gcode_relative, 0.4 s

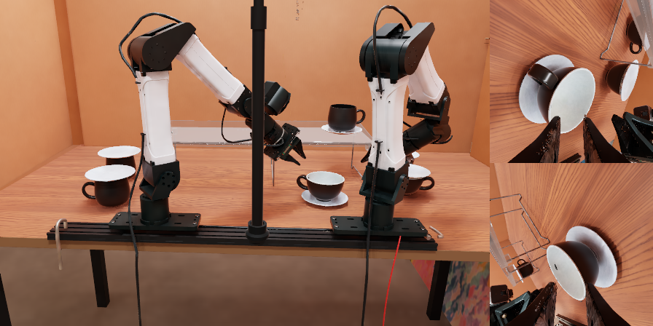R 216 -276 116, 48 61 -63, -55 -36 -76, 22. L 229 -92 125, 36 -65 -67, 29 -61 74, 22. Camera -806 8 443, 95 5 -31, 5 -100 0

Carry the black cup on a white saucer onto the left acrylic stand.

T1 G91 G1 X-27.9 Y12.0 Z-38.2 A0.1 B-0.2 C1.4 S22.5
T2 G91 G1 X-27.0 Y6.9 Z-47.8 A-0.8 B-0.2 C1.2 S22.6
